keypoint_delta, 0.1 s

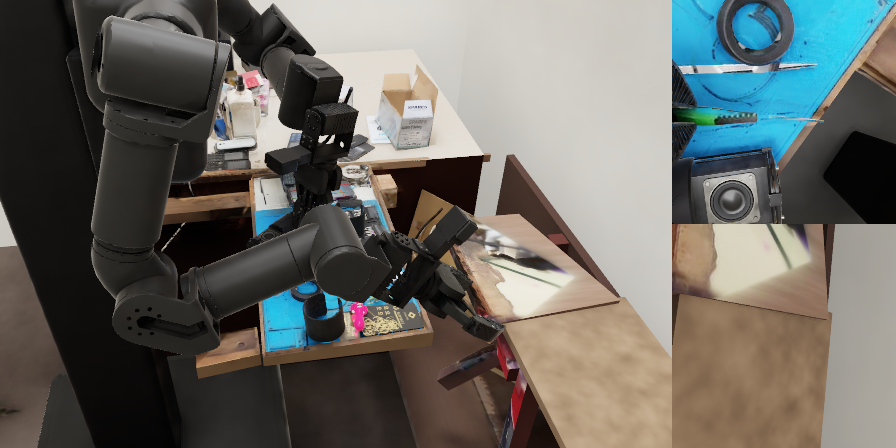R 258 740 750, 76 60 23, 29 -1 -96, 108. L -66 759 994, -25 96 -11, -69 -9 72, 11. Camera 836, 0 60 80, 100 0 0

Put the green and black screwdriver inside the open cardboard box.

L501498502507502492492500508
